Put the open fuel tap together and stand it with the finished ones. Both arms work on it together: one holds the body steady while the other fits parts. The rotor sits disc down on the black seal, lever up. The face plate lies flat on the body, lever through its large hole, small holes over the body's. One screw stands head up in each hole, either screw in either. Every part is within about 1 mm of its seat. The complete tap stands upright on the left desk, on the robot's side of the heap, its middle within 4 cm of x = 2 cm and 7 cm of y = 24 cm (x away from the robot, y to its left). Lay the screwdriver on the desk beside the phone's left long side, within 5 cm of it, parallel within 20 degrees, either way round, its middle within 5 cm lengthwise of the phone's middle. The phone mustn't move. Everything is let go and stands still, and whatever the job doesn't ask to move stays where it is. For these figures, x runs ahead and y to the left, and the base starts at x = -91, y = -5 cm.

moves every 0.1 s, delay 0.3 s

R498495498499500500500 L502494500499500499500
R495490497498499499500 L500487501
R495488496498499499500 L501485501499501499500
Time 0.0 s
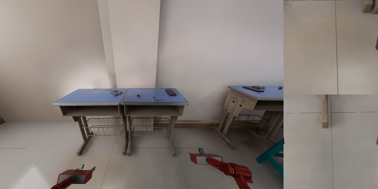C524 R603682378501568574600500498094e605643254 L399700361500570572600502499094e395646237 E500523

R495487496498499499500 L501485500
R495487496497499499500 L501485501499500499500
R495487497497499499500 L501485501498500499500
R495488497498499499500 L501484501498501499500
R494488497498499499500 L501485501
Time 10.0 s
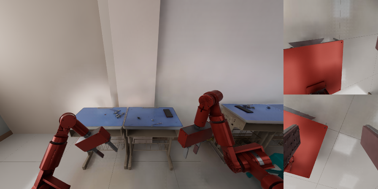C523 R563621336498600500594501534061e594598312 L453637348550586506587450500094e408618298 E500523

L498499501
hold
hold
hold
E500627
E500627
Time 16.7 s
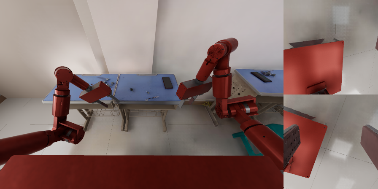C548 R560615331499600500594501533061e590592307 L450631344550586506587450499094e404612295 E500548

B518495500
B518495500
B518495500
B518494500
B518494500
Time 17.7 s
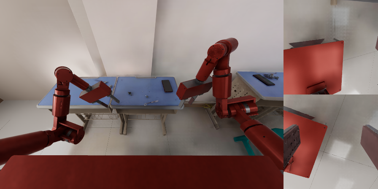C548 R563618329499600500594501534061e593595305 L453633342550586506587450499094e407615292 E500548

B518495500
B518495500
B518495500
B518494500
B518494500
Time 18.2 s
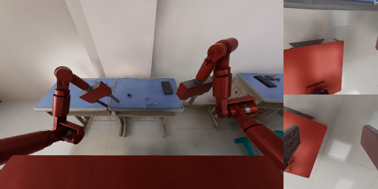C547 R566614334499600500594501533061e596592310 L455630347550586506587450499094e410612298 E500548

B518494500
B518495500
B518495500
B518495500
B518495500
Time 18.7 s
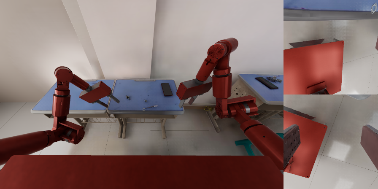C547 R562613333499600500594501533061e592591309 L452629346550586506587450499094e406611296 E500548

B518495500
B518495500
B518495500
B518494500
B518494500
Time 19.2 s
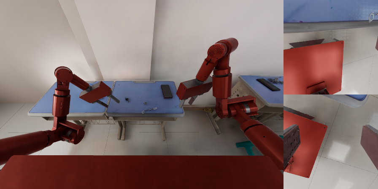C548 R563615331499600500594501534061e593592308 L452631345550586506587450499094e407612295 E500548

B518494500
B518495500
B518495500
B518495499
B518495500
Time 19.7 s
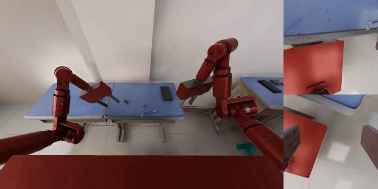C548 R562615334499600500594501534061e592593310 L451631346550586507587450500094e406613296 E500548

B518495500
B518495500
B518495500
B518494500
B518494500
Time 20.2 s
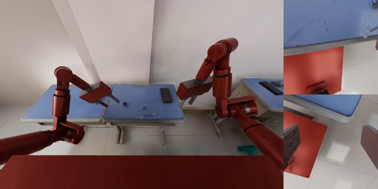C548 R566617333499600500594501534061e596595309 L455633345550586507587450500094e410615295 E500548

B518494500
B518495500
B519495500
B518495500
B518495500
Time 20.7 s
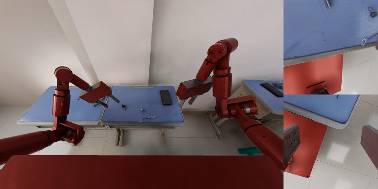C548 R566611333499600500594501534061e596588309 L455627346550586506587450499094e409608296 E500548

B518495500
B518495500
B518495500
B518494500
B518494500
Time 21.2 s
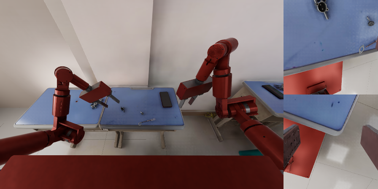C549 R563615333499600500593501536061e594593310 L452631343550586508587450501094e408613292 E500548

B518494500
B518495500
B518495500
B518495500
B518495500
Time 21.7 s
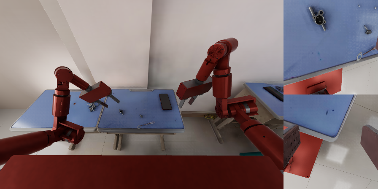C547 R560609335499600500594501534061e590587312 L449625348550586506587450500094e404607298 E500548

B518495500
B518495500
B518495500
B519495500
B519494500
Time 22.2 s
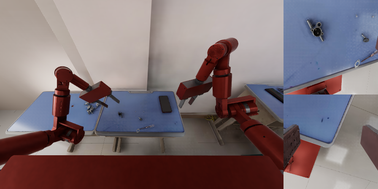C548 R563615335499600500594501534061e593592312 L452631348550586507587450500094e407613298 E500548

B519494500
B518494500
B518495500
B513496500
B508497500
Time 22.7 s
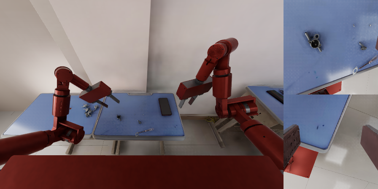C548 R563611336499600500594501535061e593589312 L452627348550586507587450500094e407609297 E500548

hold
hold
hold
hold
R497502500499498499500e498500500
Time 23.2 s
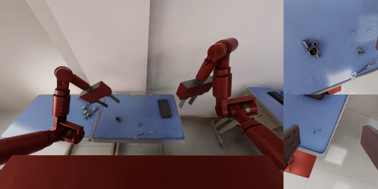C548 R563616332499600500594501534061e593594309 L452632346550586506587450499094e407614296 E500548

R490507499500492499500e494502499
R480513498500483499500e490505497
R470519496500476499500e486507496
R462525492500470499500e482509494
R456528488500465499500e479511492
R452531484500462499500e477511491
R450533480499461499500e476511489
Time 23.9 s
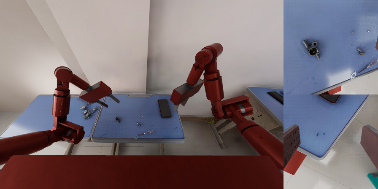C548 R547624333501600501577499564061e583596309 L448632347550586506587450499094e403614297 E500548

R451533476499461500500e476510488
R453531473499462500500e478510488
R456529471499465500500e479508488
R462525472499469501500e482507489
R469521474499474501500e486506490
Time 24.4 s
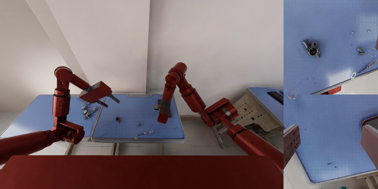C548 R523639324502600501522499598061e572601304 L448632347550586506587450499094e402614297 E500548

R477515480499480501500e489504493
R487508488499489501500e494502495
R495503495500496500500e498501498
hold
hold
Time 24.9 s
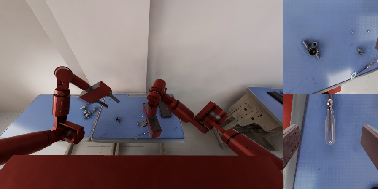C548 R507651311500600500473500596061e564605299 L448632347550586506587450499094e402614297 E500548

hold
hold
R503503502500501500486
R506508503500501500486
R507509503500501500484
R507508503500501500488
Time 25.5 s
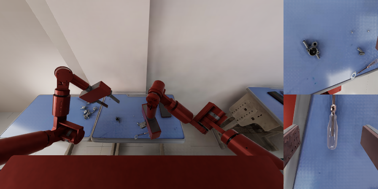C548 R506651311500600500473500596057e564605299 L448632347550586506587450499094e402614297 E500548

R506508503500501500487e504509493
R506508502500501500490e503510492
R504509501500501500493
R502509501
R501509500
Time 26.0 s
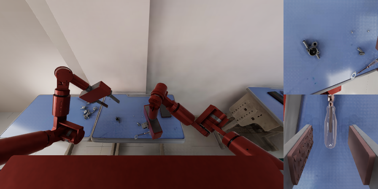C548 R509656312500600500474500597033e567608297 L448632347550586506587450499094e402614297 E500548

R501509500
R500505500
hold
hold
hold
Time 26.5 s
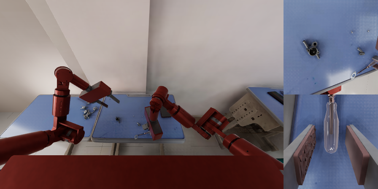C548 R510660312500600500474500597029e568611295 L448632347550586506587450499094e402614297 E500548

R500499500500500500480
R500499500500500500480
R500500500500500500492
hold
hold
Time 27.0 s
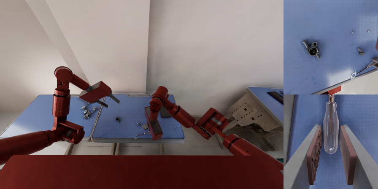C548 R510660312500600500475500597016e568611295 L448632347550586506587450499094e402614297 E500548

hold
R499493499500500500505
R498487499
R499491499
R499492500e495500497
R500490500e494500497
R500489500
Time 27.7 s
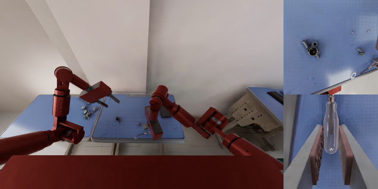C548 R510658312500600500474500597014e567610296 L448632347550586506587450499094e402614297 E500548

R500489500
R499489499
R499489500
R500493500
R500497500
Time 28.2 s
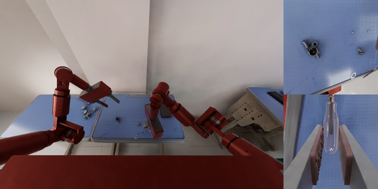C548 R510654312500600500475501597014e566609296 L448632347550586506587450499094e402614297 E500548

hold
hold
R500499502500502501500e500499500
R499498507500508501500e500499500
R498497515500515501500e498497501
R498496521501522502500e497496502
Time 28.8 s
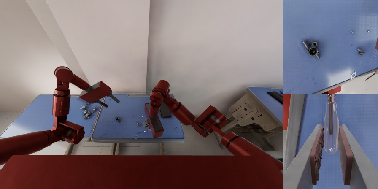C548 R510651312500600500475500597014e565608297 L448632347550586506587450499094e402614297 E500548

R500495527501528502500e497495502
R502495531501532502500e496494503
R503495533501535502500e496493503
R505496533500537502500e496493503
R508497533499539502500e496492503
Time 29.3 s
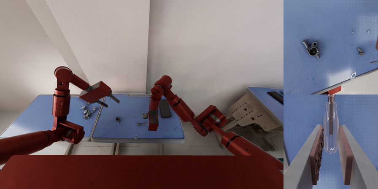C548 R510650322498600501513499599014e564607297 L448632347550586506587450499094e402614297 E500548

R510499531499539501500e496492503
R512501528499538501500e496492503
R513502524498536500500e496493502
R514503521498533499500e496492503
R512503517498529499500e497493502
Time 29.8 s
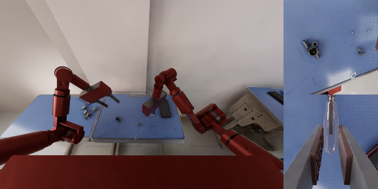C548 R514649339496600503575501566014e562603299 L448632347550586506587450499094e402614297 E500548

R511504513498525499500e497494502
R509504509498520499500e498496501
R507503506499515500500e499497501
R504501503500509500500e500499500
Re499498500
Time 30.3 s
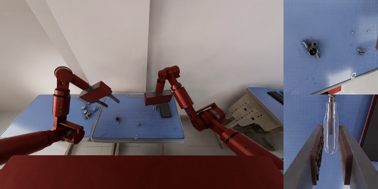C548 R521651348499600500599501516014e560600300 L448632347550586506587450499094e402614297 E500548

hold
hold
hold
hold
R500503500
